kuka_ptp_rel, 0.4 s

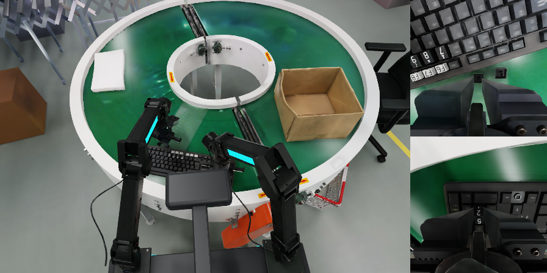R joints 32 111 72 -49 2 46, 302 -75 31, 3 0 -100, 26 97 1, 14. L joints -11 147 132 -75 0 21, 479 157 28, -1 1 -100, 54 84 0, 9. Camera -143 -8 961, 57 -1 -82, -6 -100 -3

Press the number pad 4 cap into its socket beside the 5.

R: PTP_REL {A1 0.05, A2 0.09, A3 -0.23, A4 0.31, A5 0.00, A6 0.05}
R: GRIP(8.9)
L: PTP_REL {A1 0.07, A2 0.11, A3 -1.10, A4 1.21, A5 0.00, A6 0.08}
L: GRIP(8.5)
